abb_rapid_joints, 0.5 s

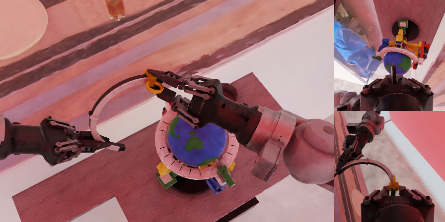R joints 20 38 -64 122 20 8 6, 412 114 373, 27 96 8, 42 -19 88, 22. L joints 48 43 11 -130 78 -1 -44, 326 191 258, 33 -76 -56, 80 54 -26, 12. Camera 99 29 882, 45 8 -89, 18 -98 0
T_ROB_R: MoveAbsJ [19.6,38.2,-64.3,122.3,20.3,8.2,5.8], vmax, fine, tool0;
T_ROB_R: g_MoveTo 21.7;
T_ROB_L: MoveAbsJ [48.3,43.0,11.3,-130.4,78.4,-0.9,-43.7], vmax, fine, tool0;
T_ROB_L: g_MoveTo 11.9;

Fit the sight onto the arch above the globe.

T_ROB_R: MoveAbsJ [22.8,39.6,-61.8,121.7,18.8,6.0,-1.8], vmax, fine, tool0;
T_ROB_R: g_MoveTo 0.0;
T_ROB_L: MoveAbsJ [48.3,43.0,11.2,-130.4,78.4,-0.9,-43.6], vmax, fine, tool0;
T_ROB_L: g_MoveTo 0.0;
